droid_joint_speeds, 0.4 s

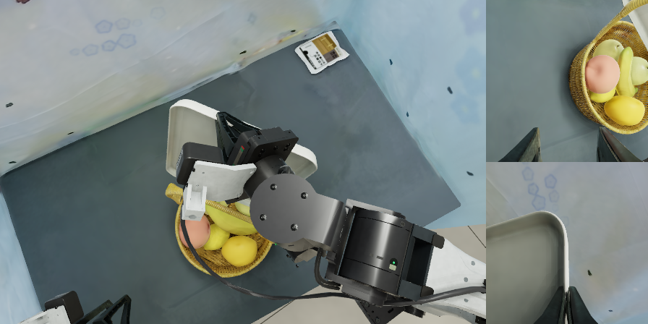R joints 37 90 101 -31 36 -44, 418 -41 431, 96 -1 -28, 23 -56 80, 4. L joints 26 83 74 -65 42 27, 312 260 223, 48 -50 -72, -25 -86 44, 40. Camera 275 23 841, 20 -13 -97, -55 -84 0

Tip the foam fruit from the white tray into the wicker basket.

[0.00, -0.01, -0.02, 0.03, -0.01, -0.01, 1.00, 0.00, 0.00, 0.00, 0.00, 0.00, 0.00, 0.59]
